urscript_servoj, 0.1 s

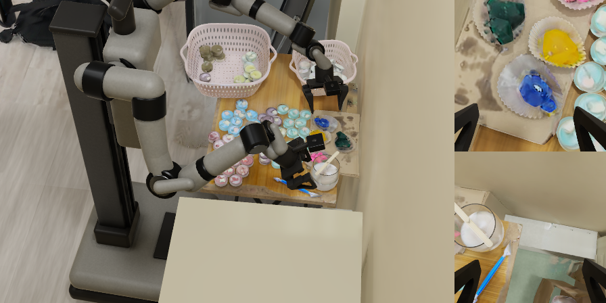R joints -10 20 4 -130 47 89 19, 562 -181 184, 65 17 -74, 26 -97 1, 89. L joints -37 43 -38 -90 7 32 -57, 584 169 63, 18 -46 -87, -94 -33 -2, 84. Torso joints 580. Base. Camera 558 -1403 1782, -11 61 -78, 98 18 0
servoj([-0.1666, 0.3483, 0.0630, -2.2756, 0.8286, 1.5567, 0.3282]) # right
rq_move(2) # right
servoj([-0.6482, 0.7521, -0.6692, -1.5621, 0.1300, 0.5533, -0.9912]) # left
rq_move(17) # left
set_torso([0.580])
set_base([0.000, 0.000, 0.0000])

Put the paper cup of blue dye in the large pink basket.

rq_move(0) # right
servoj([-0.6482, 0.7074, -0.6707, -1.5074, 0.0912, 0.5097, -1.0090]) # left
rq_move(19) # left
set_base([0.000, 0.000, 0.0006])
